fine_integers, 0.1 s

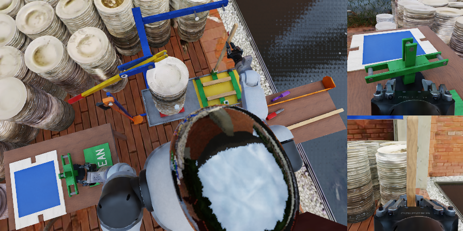R 621 -449 465, 96 -3 -28, -3 -100 0, 18. L 117 503 525, 21 79 -58, 97 -26 0, 58. Camera 50 58 1474, 22 -6 -97, -28 -96 0
62101,-44869,46451,24932,-364,18785,1794,11691,50318,52518,-18876,-14534,-9813,5767

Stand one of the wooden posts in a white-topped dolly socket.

62099,-44867,45784,24938,-327,18807,0,11697,50318,52524,-18883,-14548,-9808,5812
